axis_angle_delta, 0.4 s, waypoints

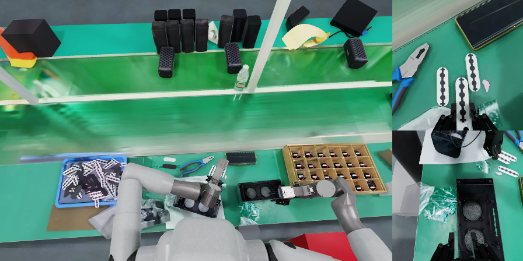R 215 -353 133, 1 58 -81, 100 2 3, 25. L 335 -105 28, 44 -23 -87, -47 -88 0, 20. Camera 79 15 1177, 43 -2 -90, -5 -100 0

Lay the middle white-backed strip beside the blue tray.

right position: 0.0 0.0 0.0; rotation: -0.41 0.70 0.59 0.1; gripper: 2.6
left position: 0.3 0.1 1.8; rotation: -0.64 -0.69 -0.34 0.4; gripper: 1.3
